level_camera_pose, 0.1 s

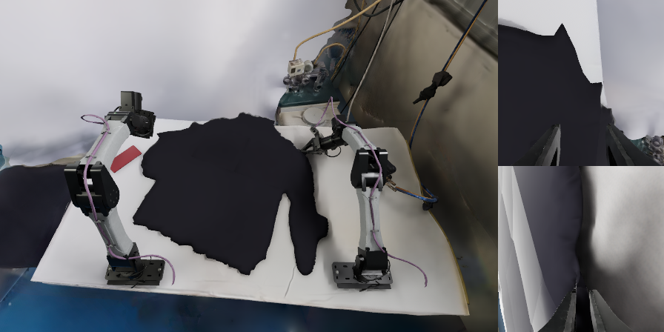R 247 949 688, -82 56 5, 56 79 26, 9. L -403 786 699, -2 78 62, 21 -60 77, 31. Camera 992, -1 84 54, 100 1 0
R562737422418556505556579526009 L399697425498578562521440577031

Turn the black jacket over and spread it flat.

R568739421418558504557578526000 L399697425498578562521440577032
